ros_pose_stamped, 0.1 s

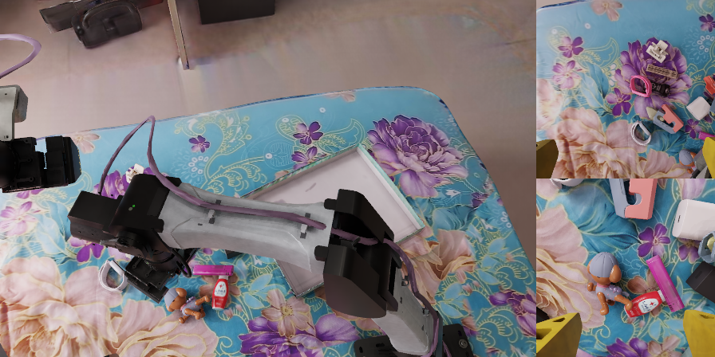R 177 137 133, 11 5 -99, 75 -66 5, 66. L 276 295 314, 48 2 -88, 1 -100 -2, 94. Camera -81 19 808, 51 -8 -86, -15 -99 0
right_pose: {position: {x: 0.1769, y: 0.1371, z: 0.1326}, orientation: {x: 0.908, y: 0.415, z: 0.062, w: 0.002}}
right_gripper: {position: 0.0663}
left_pose: {position: {x: 0.2761, y: 0.2946, z: 0.3137}, orientation: {x: -0.969, y: -0.001, z: -0.246, w: 0.009}}
left_gripper: {position: 0.0944}

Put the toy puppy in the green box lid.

right_pose: {position: {x: 0.1625, y: 0.1536, z: 0.0910}, orientation: {x: 0.886, y: 0.463, z: 0.006, w: -0.001}}
right_gripper: {position: 0.0654}
